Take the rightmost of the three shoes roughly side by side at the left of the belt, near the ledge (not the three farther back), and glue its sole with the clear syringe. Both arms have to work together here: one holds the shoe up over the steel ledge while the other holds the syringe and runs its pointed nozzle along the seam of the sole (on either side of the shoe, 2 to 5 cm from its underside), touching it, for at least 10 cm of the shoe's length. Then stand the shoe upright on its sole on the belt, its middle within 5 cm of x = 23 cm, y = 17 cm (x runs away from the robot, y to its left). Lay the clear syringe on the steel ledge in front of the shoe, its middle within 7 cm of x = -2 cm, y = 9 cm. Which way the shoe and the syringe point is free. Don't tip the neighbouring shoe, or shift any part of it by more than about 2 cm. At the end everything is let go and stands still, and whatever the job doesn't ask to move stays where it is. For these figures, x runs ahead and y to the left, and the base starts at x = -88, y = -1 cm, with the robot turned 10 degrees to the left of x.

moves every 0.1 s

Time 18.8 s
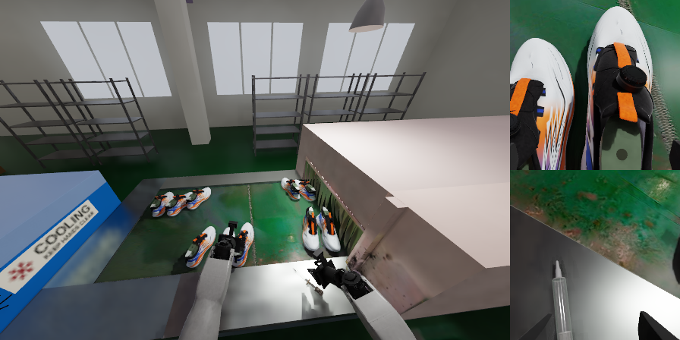C533 R569702340458569559580498560049e614650202 L472691369508571570599503486089e463657223 E500533

R498511488498494500500 L511505503
R499509492499496500500 L510504502499502499500
R498508494499496500500 L507505502
R497508494499496500500 L504506502
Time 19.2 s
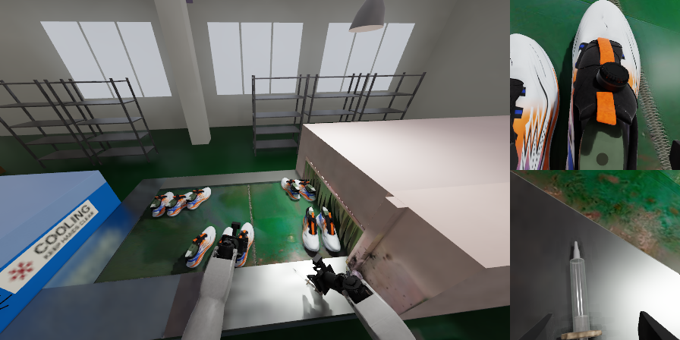C533 R568707336454570554576500565049e616649202 L476694370510572568599501484089e464657224 E500533

R498507496500497500500 L502504502500500499500
R500505497500498499500 L503504501
R499504497500497499500 L503503502499501499500
R497504496500497500500 L504503502
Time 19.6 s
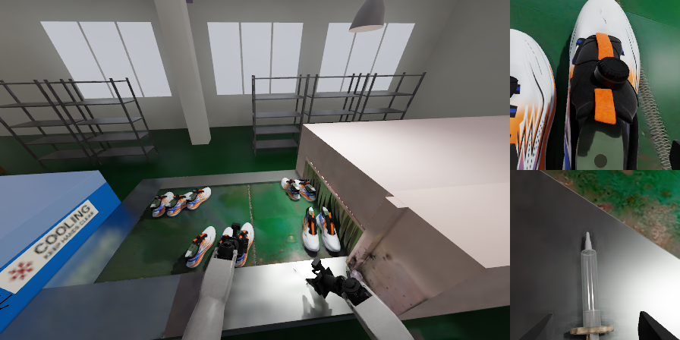C533 R567710334452570552574500568049e617648202 L477696370511573568599500484089e465657224 E500533

R499505497500498500500 L503502502
R500503498 L502501501
hold
R501498501 L501498501
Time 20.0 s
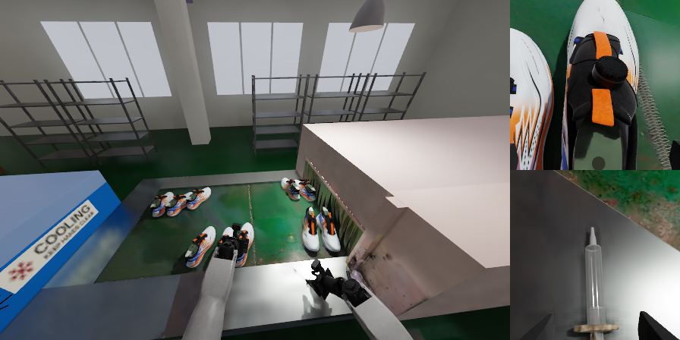C533 R567711333451571551573500568049e618648202 L477697370511573568599500483089e465657225 E500533

R501498501 L502498501
L501498501
L501498501
L500498500
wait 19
R498500501 L501501502499500500500
R497502502500499500500 L502503504498500500500
R497502503 L502505505497501500500
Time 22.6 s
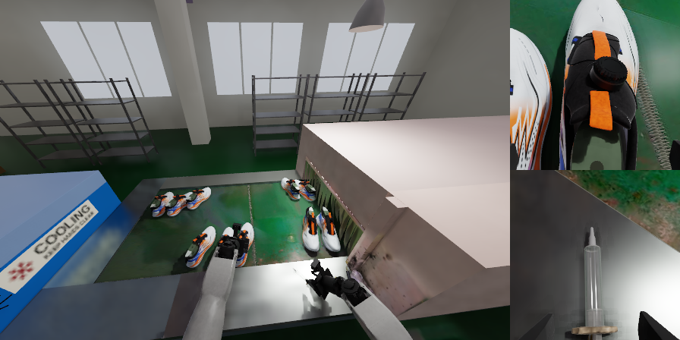C533 R566712334451571551572500569049e618648203 L477698371511574567599500483089e465657226 E500533

R497502503 L502504505497501501500
R497502504 L502503505497500501500
R496502503 L501504505497500501500
R495502503500499500500 L501504505497500501500
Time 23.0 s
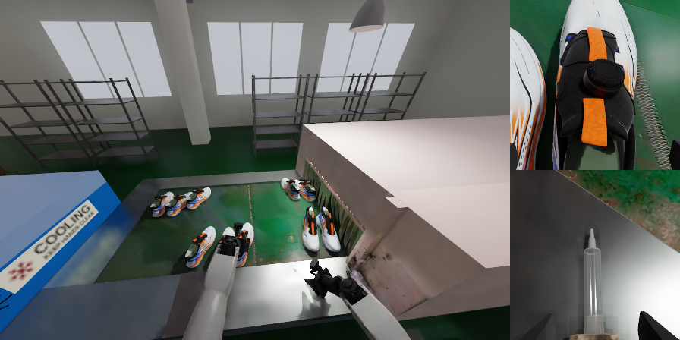C533 R565713335451571551572500570049e617649204 L478701372512576563598499483089e465656229 E500533

R495502503 L501504505497500501500
R496502504 L502504505497500500500
R496502504 L502505505497500500500
R496503504 L502504504497500501500
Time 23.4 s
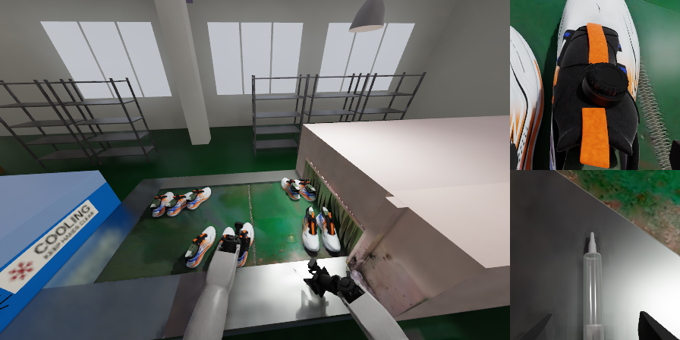C533 R564715336451571550571500570049e616649206 L479703374511579560598499483089e466656233 E500533

R496503503500499501500 L502504504497501501500
R496502503 L502504504
R497502504 L500505504498500501500
R496502503 L499505504
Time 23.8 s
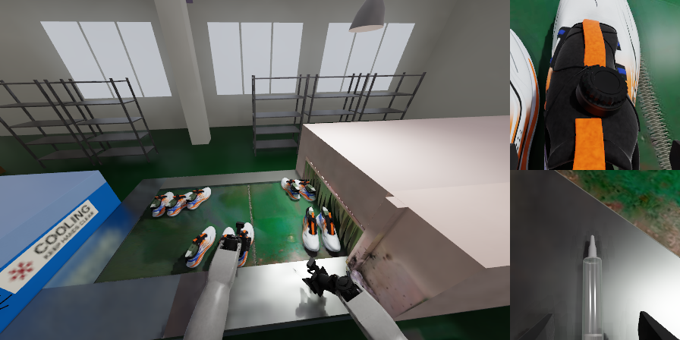C533 R563717337450571550571500571049e615650208 L479706375511581558598499482089e466655235 E500533

R496503503 L500506504498500501500e496496508
R495503503 L501505504498500501500e496496509
R496503503 L501504504498500500500
R496502503 L496505504498500501500
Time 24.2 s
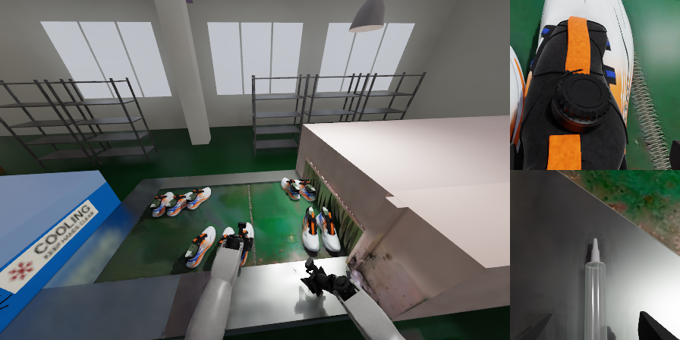C533 R562719338449571550570500571049e614650209 L482709376511582556598499482089e466655238 E500533

R497503503500499500500 L496506503
R497504503 L497505503498500501500
R498503503 L497505503
R498503502 L498505504498500501500
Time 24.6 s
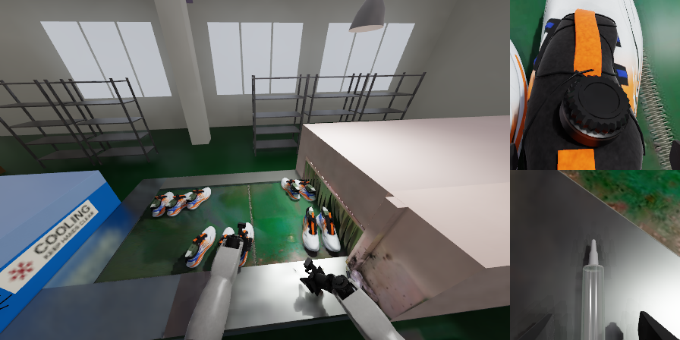C533 R561720339449571549570500572049e613651211 L480711377511583554598499482089e466654240 E500533

R497504501 L499505503
R497504501 L500502503
R498504500 L499499502
R499503501
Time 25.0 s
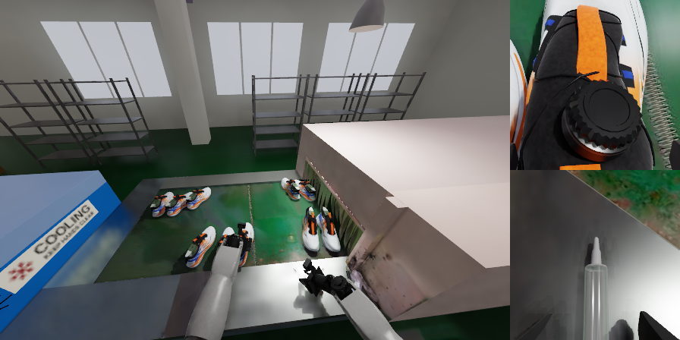C533 R561723339449571549569500572049e612651211 L480713377510584553598499482089e466654241 E500533

R500503500 L499498501
R499504500
R498504501
R500500500 L500500500
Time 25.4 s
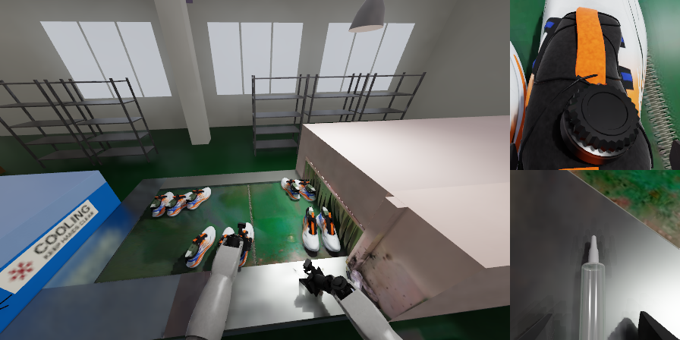C533 R561723340448570549569500572049e612651212 L480713378510584553598500482089e466654241 E500533

R500500500 L500500500
R499503500
R500502500
L500498501
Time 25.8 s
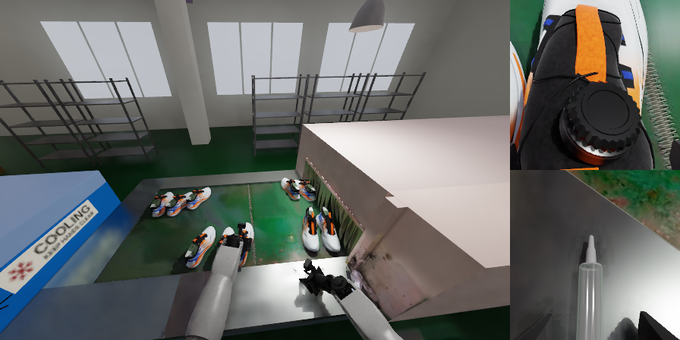C533 R561723340449570549569500572049e612651212 L480713377510584553598500482089e466654241 E500533

hold
R498500499500500500460 L500498500500500500460
R498499499500500500460 L500498500500500500460
R500499500500500500464 L500499500500500500460
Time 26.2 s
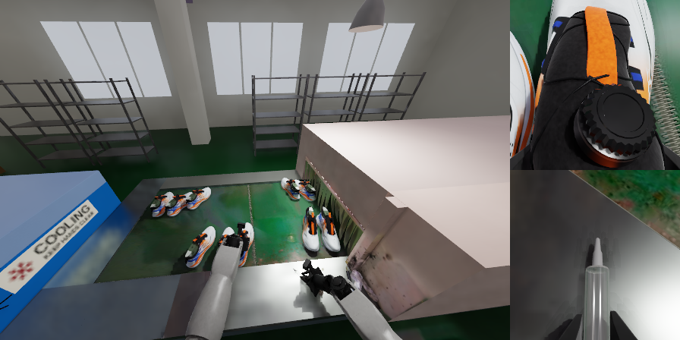C533 R560723339448570549569500573015e612651212 L479713378508584553598501483066e466654242 E500533

R502499500500500500484 L503499499500500499460
R501499499500500500486 L502499499500500499460
R501500499500500500487 L502499499500500499460
R501497500500500500487 L501493503
R500494500 L501488507
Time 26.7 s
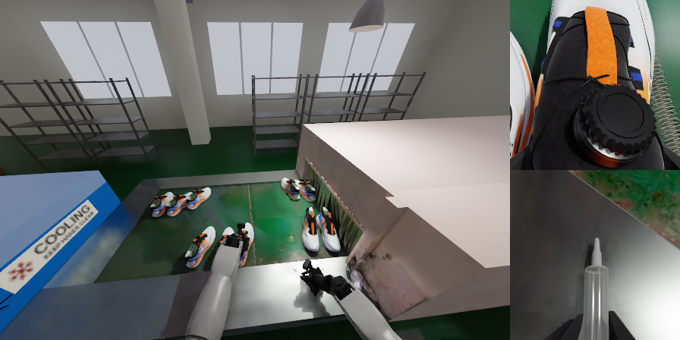C533 R560723339448570549569500572014e612651212 L479713378509584553598501482066e466653242 E500533

R500490500 L501479509
R500487500 L500469512
R500485501 L501456511
R500485500 L500448510503500500490
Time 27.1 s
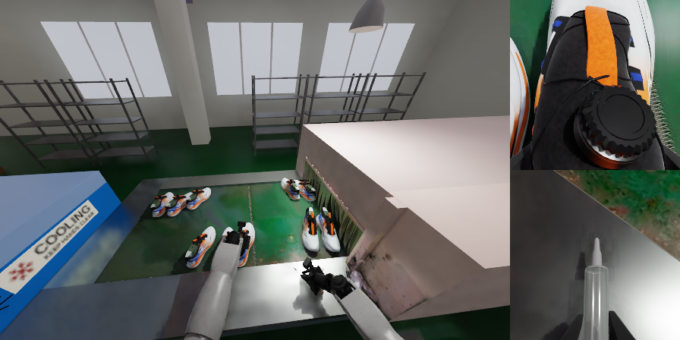C533 R561722340449571549569500572014e612652211 L482709377511586550598498482066e463653243 E500533

R499487500 L499455512504500500490e431478518
R498488500 L491461510503500502490e427480521
R499486500 L488465497502498501490e434484510
R500482500 L494465487502498499490e445488499
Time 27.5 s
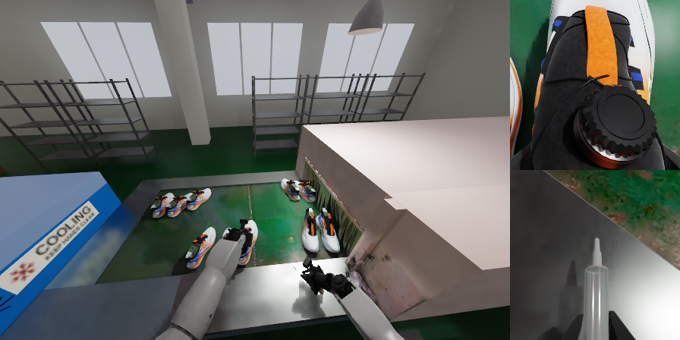C533 R560719340449571549569500572014e613651211 L484702375513586549598496482066e448651245 E500533

R499481500 L505467481502499497490e461492492
R497479500500501501490 L512474479502500496490
R495477499500502501490 L518482477502500495490
R493476498 L520487474501500494490
